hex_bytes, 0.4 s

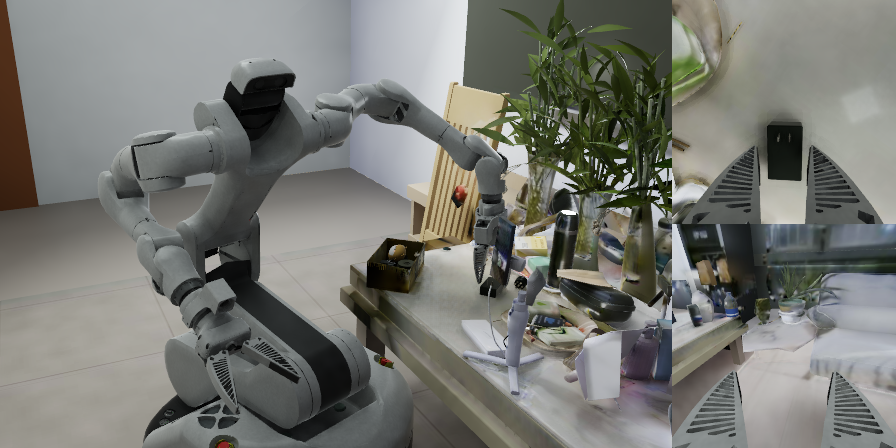R -121 672 997, 62 38 -69, -75 0 -67, 119. L 446 810 1752, 9 100 0, -86 8 50, 66. Base. Camera 846, 0 34 94, 100 0 0

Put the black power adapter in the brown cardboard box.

8008008008008008000218048198497F480080672B800800800
